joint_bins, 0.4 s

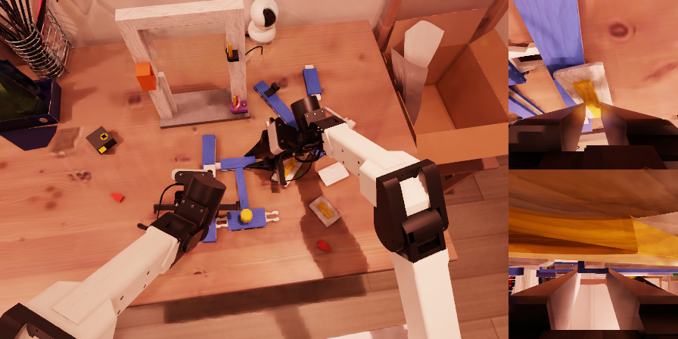R joints 12 144 108 -31 -55 -63, 496 -53 21, 5 85 -52, -100 5 0, 28. L joints -36 113 70 -14 -21 -21, 415 80 36, 60 1 -80, 12 99 10, 18. Camera 152 -4 752, 40 -7 -91, -16 -99 0

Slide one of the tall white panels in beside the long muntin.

128 127 126 130 129 130 0 125 132 134 126 128 129 9
